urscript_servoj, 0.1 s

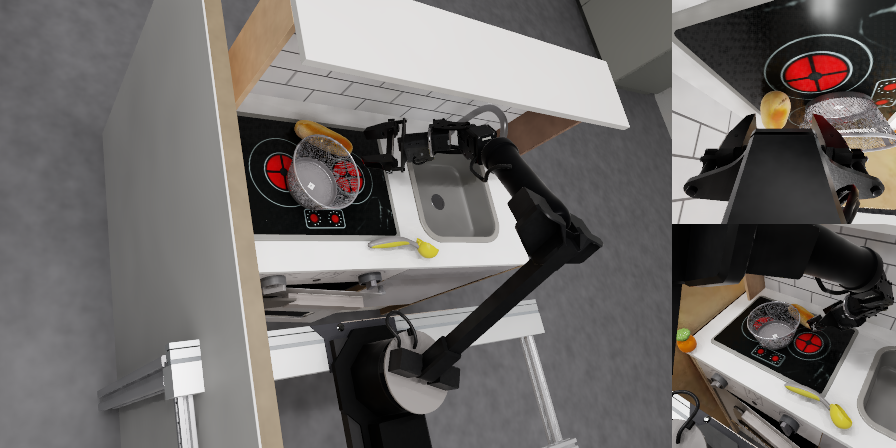R joints -23 26 9 47 67 60, 362 -44 59, 22 64 -73, -95 31 -2, 49. Camera 1 500 697, 28 -55 -79, -19 -84 52
servoj([-0.4097, 0.4620, 0.1635, 0.8288, 1.1717, 1.0394])
rq_move(31)

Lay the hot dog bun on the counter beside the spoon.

servoj([-0.4074, 0.4926, 0.1256, 0.8614, 1.1955, 1.0370])
rq_move(27)
